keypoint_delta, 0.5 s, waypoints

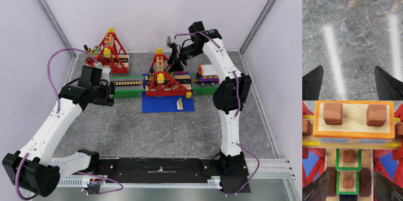R 70 645 557, -86 50 -2, -2 0 100, 47. L -225 668 382, 11 82 56, 98 0 -19, 54. Camera 850, -3 87 49, 100 3 0

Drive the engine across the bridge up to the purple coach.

R484526496500499498501498507 L500500500504500499496500501
